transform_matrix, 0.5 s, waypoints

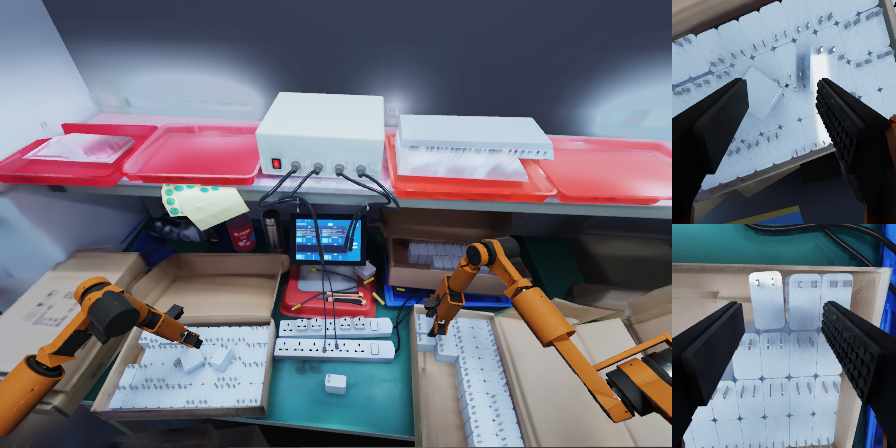R 533 -271 122, 6 9 -99, 99 -11 5, 51. L 443 369 208, 24 -10 -97, -35 -94 1, 46. Base. Camera 53 0 961, 73 0 -68, 0 -100 0
right matrix: 0.105 0.992 0.064 0.533 0.990 -0.111 0.092 -0.271 0.099 0.053 -0.994 0.122; gripper: 0.051
left matrix: 0.906 -0.349 0.238 0.443 -0.336 -0.937 -0.096 0.369 0.257 0.007 -0.966 0.208; gripper: 0.046
base: 0.000 0.000 0.000

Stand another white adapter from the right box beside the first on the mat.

right matrix: 0.108 0.992 0.057 0.532 0.989 -0.113 0.092 -0.275 0.098 0.047 -0.994 0.086; gripper: 0.052
left matrix: 0.907 -0.348 0.237 0.443 -0.335 -0.937 -0.096 0.369 0.255 0.007 -0.967 0.208; gripper: 0.048
